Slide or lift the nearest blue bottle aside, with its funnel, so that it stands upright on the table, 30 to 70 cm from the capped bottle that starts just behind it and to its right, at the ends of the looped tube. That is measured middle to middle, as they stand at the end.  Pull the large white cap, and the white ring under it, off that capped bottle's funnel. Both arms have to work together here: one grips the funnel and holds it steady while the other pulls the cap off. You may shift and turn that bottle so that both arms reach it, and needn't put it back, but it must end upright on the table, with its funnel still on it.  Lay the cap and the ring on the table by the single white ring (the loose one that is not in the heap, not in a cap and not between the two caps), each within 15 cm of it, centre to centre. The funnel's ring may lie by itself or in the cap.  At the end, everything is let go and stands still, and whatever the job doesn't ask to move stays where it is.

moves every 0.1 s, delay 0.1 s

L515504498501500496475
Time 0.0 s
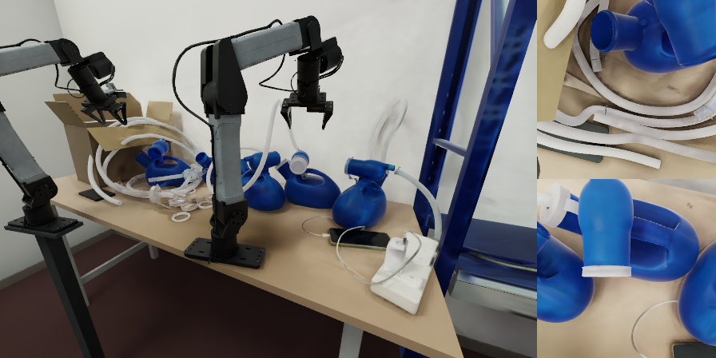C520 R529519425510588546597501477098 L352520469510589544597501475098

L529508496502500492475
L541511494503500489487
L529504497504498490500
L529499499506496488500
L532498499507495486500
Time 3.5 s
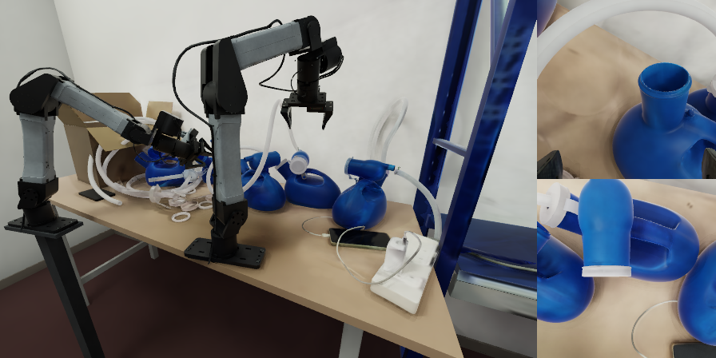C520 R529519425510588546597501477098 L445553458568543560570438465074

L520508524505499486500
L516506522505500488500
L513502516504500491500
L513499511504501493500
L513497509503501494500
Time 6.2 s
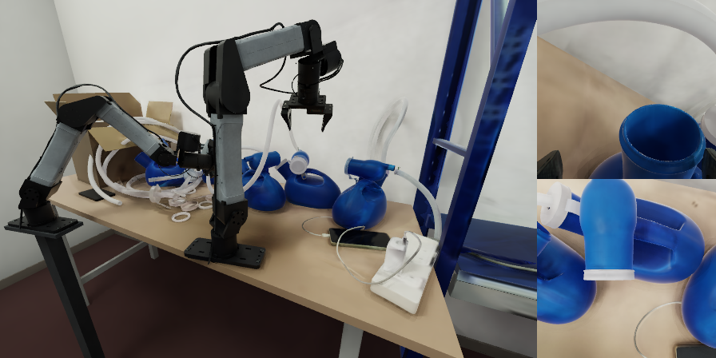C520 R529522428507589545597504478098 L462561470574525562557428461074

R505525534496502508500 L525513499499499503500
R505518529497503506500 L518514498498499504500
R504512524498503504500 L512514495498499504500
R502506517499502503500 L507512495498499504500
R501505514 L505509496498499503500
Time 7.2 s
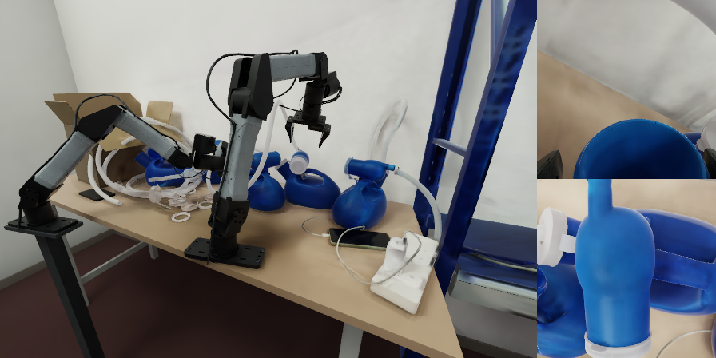C520 R531536444495593537596515476098 L473563472575525562557428460074

R499504511 L504507495498499503500
R499505510499500503500 L504507495499499502500
R498504508 L503508495499499502500
R497502506 L501509495498499503500
R497500504 L500507495499499503500
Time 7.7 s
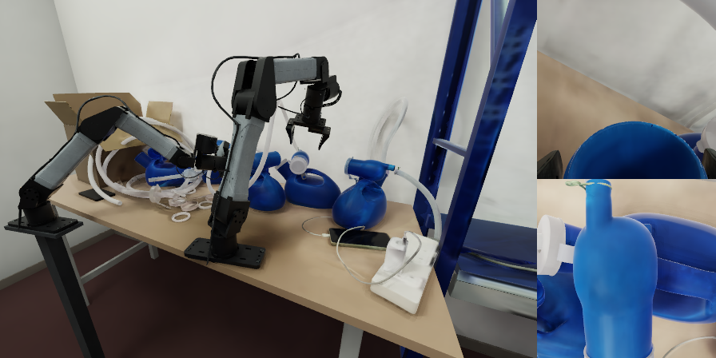C520 R532537446494593536596516476098 L475563472575525562557428460074

R497499503 L500505495
R497499503 L500504495
R497500503 L500504495
R496501502 L500503497
R496501501
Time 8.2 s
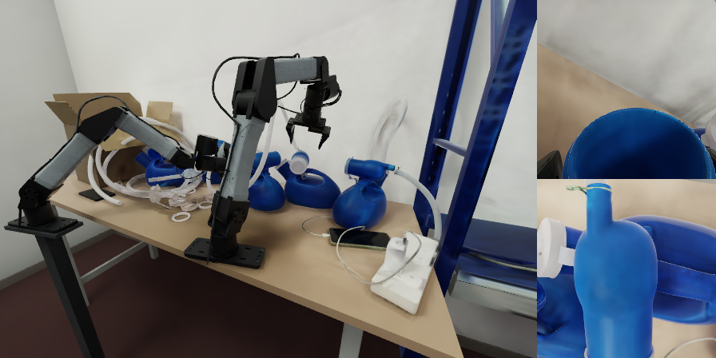C520 R532537447494593536596516476098 L475565471574527562559429461074

R497501501
hold
hold
hold
hold
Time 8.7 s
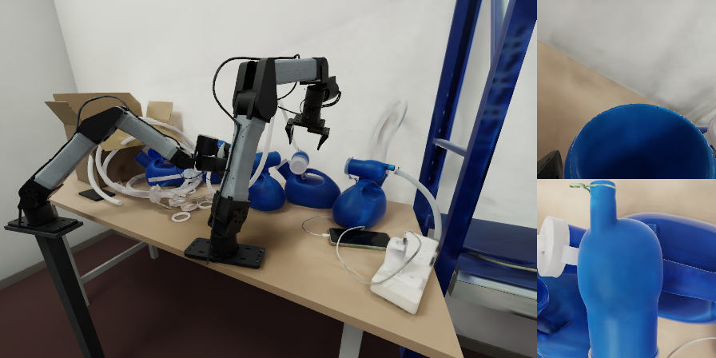C520 R531538447492593536595517475098 L475565471573527562559429461074

hold
hold
L502499499500500499460
L503497499500500499460
L502498499500500500460
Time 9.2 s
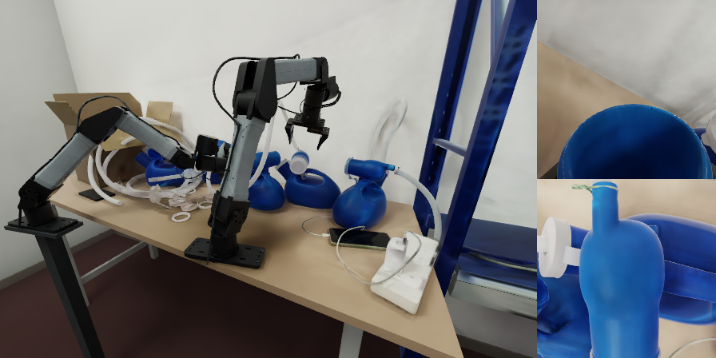C520 R531538447492593536595518476098 L475565471573527562559429461053

L501500499500500500460
L501500499500500500460
L501500499500500500460
L501493499
L500485499500500498490
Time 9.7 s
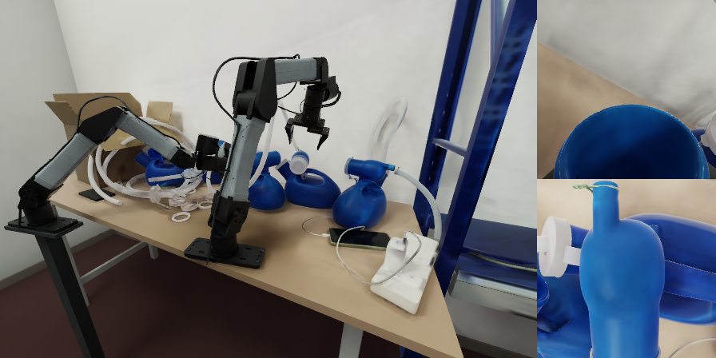C520 R531538447492593536595518476098 L475564471573527563559429462052

L496477500500498498490
L491470502500497498490
L485462504500494498490
L479454505500493498490
L476448506501492496490
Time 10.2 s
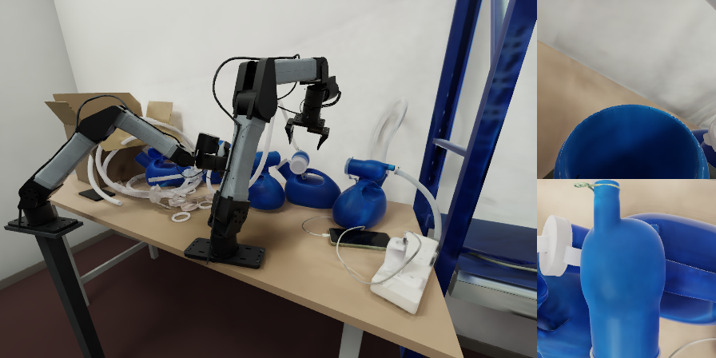C520 R531538447492593536595518476098 L474564471571530564562431463052

L474443507501491494490
L475439507502491492490
L475437506502491491490
L473437507502492490490
L471438507502492490490
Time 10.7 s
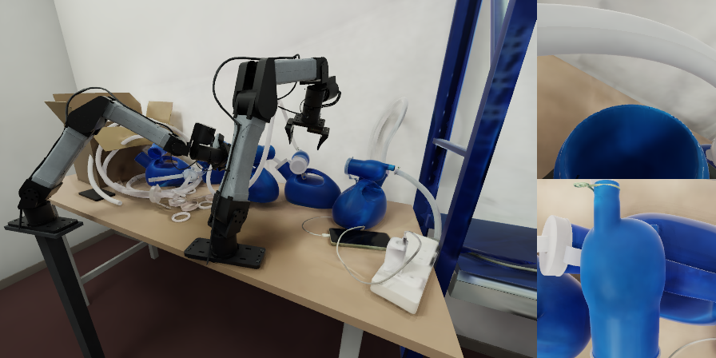C520 R531538447492593536595518476098 L467556473563533570569434469052

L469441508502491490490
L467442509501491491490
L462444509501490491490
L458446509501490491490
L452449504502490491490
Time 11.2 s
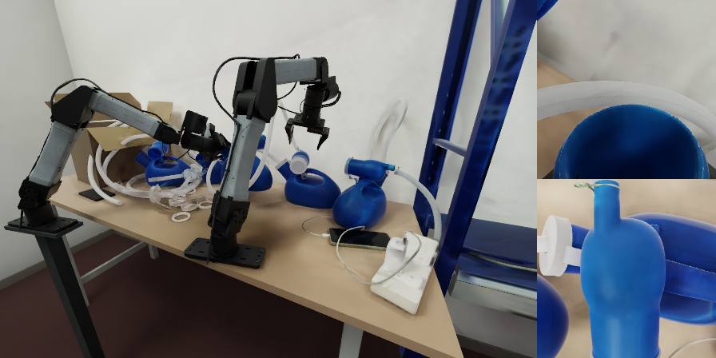C520 R531538447492593536595518476098 L458546474558533575571435474052

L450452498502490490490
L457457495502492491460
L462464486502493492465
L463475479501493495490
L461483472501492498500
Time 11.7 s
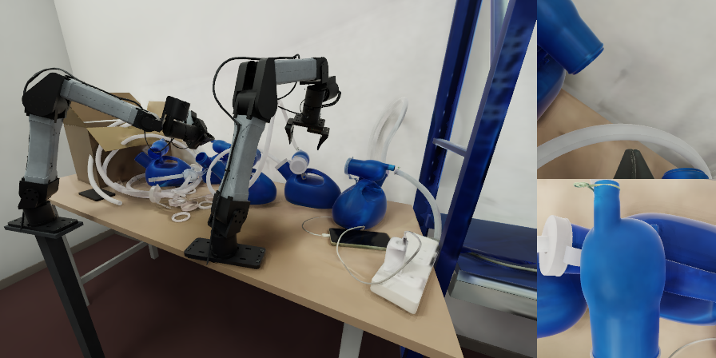C520 R531538447492593536595518476098 L443534473551528581569430480000

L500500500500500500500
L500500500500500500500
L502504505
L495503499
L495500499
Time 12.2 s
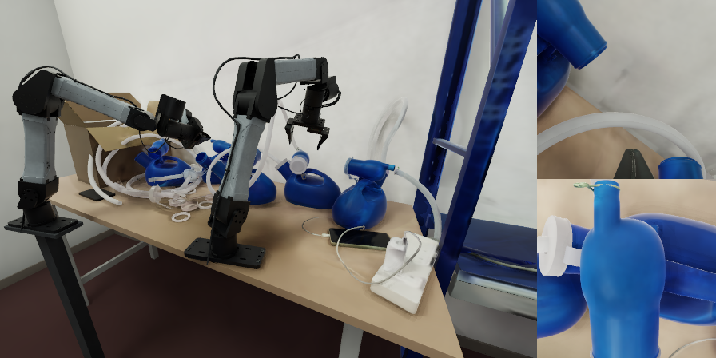C520 R531538447492593536595518476098 L441533469550528582569430482000

L495501499
L491515498498496501540
L488529496495491501540
L488525497496491500540
L489531497495489501535
L488540497494487502527
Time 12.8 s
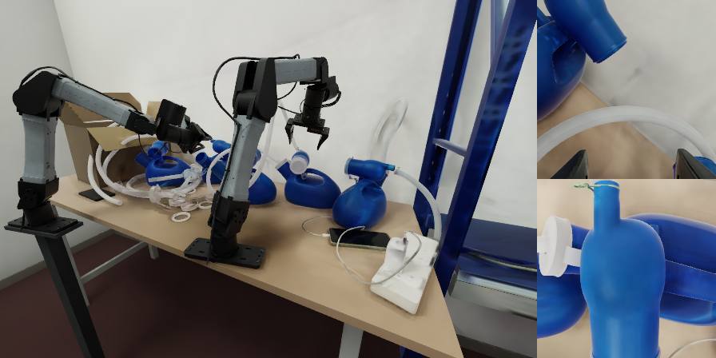C520 R531538447492593536595518476098 L439538468546530584569429488055

L489538499494489503510
L490539499494489503500
L491534499495490502500
L493532498496490502500
L495528498497491503500
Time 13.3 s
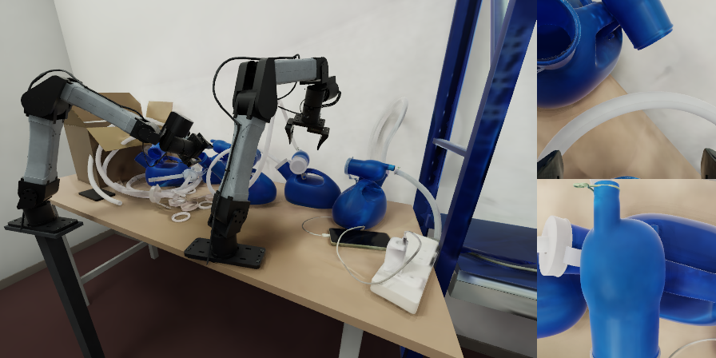C520 R531538447492593536595518476098 L437550467536536586570429501073

L495518499498493502500
L499510501499495501500
L502505501500496500500
L505505501500496500500
L505508500500497502500
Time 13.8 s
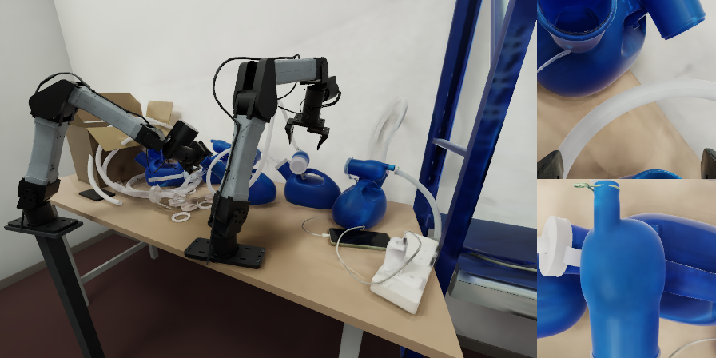C520 R531538447492593536595518476098 L437556466531539587571430507073

L505509500500497502500
L504508500500497502500
L503507500501497502500
L501505500501498502500
L499503501501498502500
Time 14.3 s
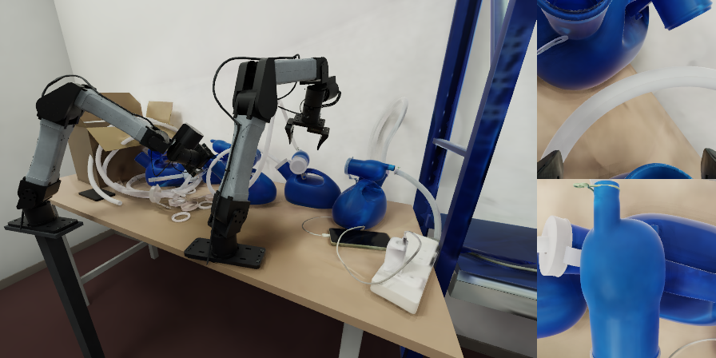C520 R531538447492593536595518476098 L439559466530540587571430508073

L499501501
L499501501
L498501501
L498501501
L499502501
L499502501
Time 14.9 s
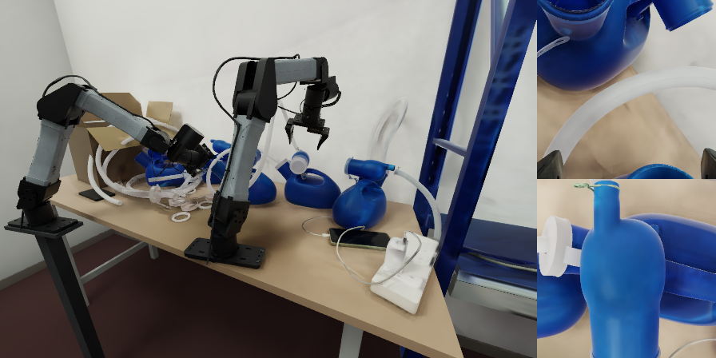C520 R531538447492593536595518476098 L439559466529540587571430508073

hold
hold
hold
hold
L509506498
L516511497
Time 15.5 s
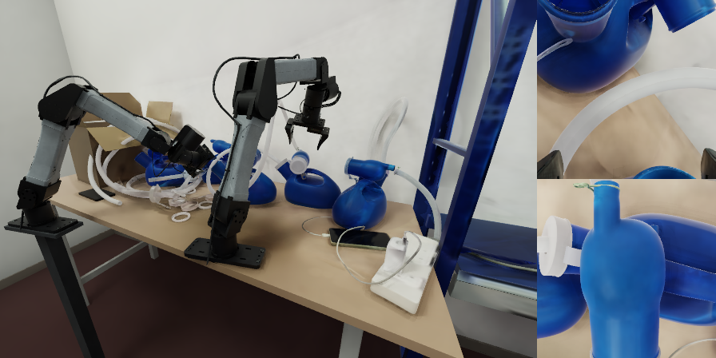C520 R531538447492593536595518476098 L439559466528540588572431509073

L517513496
L515512496
L512509497
L512512497
L509513496
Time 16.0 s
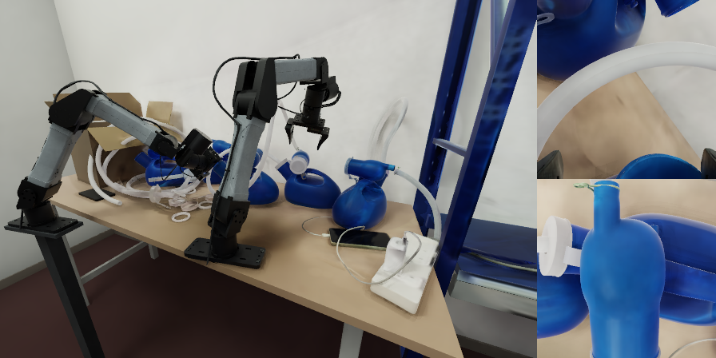C520 R531538447492593536595518476098 L445561466527538588570429509073

L508514496498501503500
L508515495498502503500
L509516495498502504500
L508517494498503504500
L508518495497503505500
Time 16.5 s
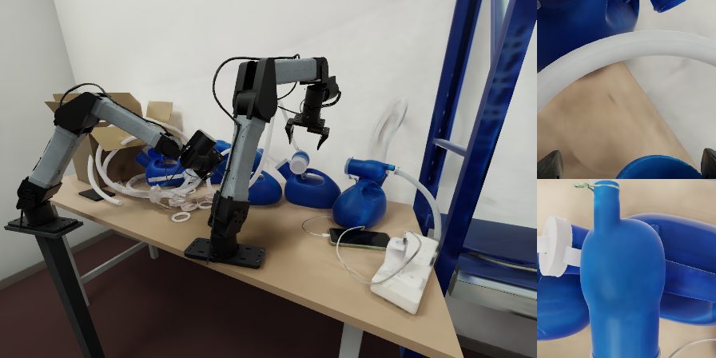C520 R531538447492593536595518476098 L449562465527536589568427509073

L505518495497503505500
L503518495497503506500
L501518495497503506500
L500518495497504506500
L500518495497504506500
